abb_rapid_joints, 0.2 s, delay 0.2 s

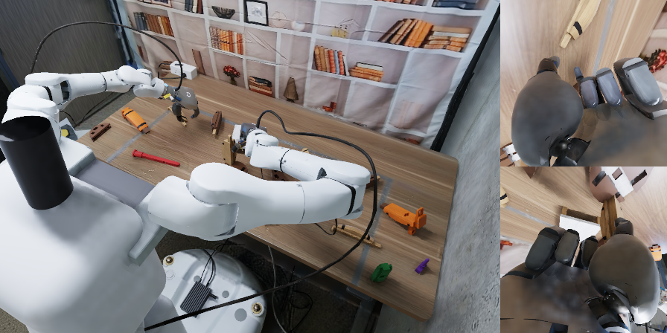R joints 17 -55 -102 -123 9 -37 -4, 534 2 128, 0 28 -96, -100 -5 -2, 48, tips -66 -135 233, -63 -195 232, -28 -136 138, -7 -141 132, 7 -152 120. L joints -6 61 80 -77 50 -23 -7, 640 324 66, 16 38 -91, 91 -42 -1, 33, tips -65 146 221, -66 190 221, -32 148 126, -15 158 120, 5 162 111. Camera -231 -439 965, 60 31 -73, 46 -89 0
T_ROB_R: MoveAbsJ [17.1,-54.5,-101.9,-123.1,9.4,-37.3,-4.3], vmax, fine, tool0;
T_ROB_R: g_MoveTo 48.5;
T_ROB_R: Set_thumb [-65.6,-134.8,233.0];
T_ROB_R: Set_index [-63.3,-195.2,232.3];
T_ROB_R: Set_middle [-28.2,-136.2,137.6];
T_ROB_R: Set_ring [-6.8,-141.0,132.5];
T_ROB_R: Set_little [6.9,-152.1,120.4];
T_ROB_L: MoveAbsJ [-5.9,61.2,80.3,-77.0,50.5,-23.3,-6.8], vmax, fine, tool0;
T_ROB_L: g_MoveTo 33.2;
T_ROB_L: Set_thumb [-65.3,145.8,220.6];
T_ROB_L: Set_index [-66.2,190.2,221.2];
T_ROB_L: Set_middle [-31.8,148.4,125.6];
T_ROB_L: Set_ring [-15.2,157.6,120.2];
T_ROB_L: Set_little [4.6,161.8,111.0];

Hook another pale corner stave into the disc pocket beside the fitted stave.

T_ROB_R: g_MoveTo 51.1;
T_ROB_R: Set_thumb [-65.5,-135.0,233.0];
T_ROB_R: Set_index [-63.2,-194.8,232.2];
T_ROB_L: MoveAbsJ [-3.6,62.1,78.8,-79.6,57.4,-21.4,-5.5], vmax, fine, tool0;
T_ROB_L: g_MoveTo 33.8;
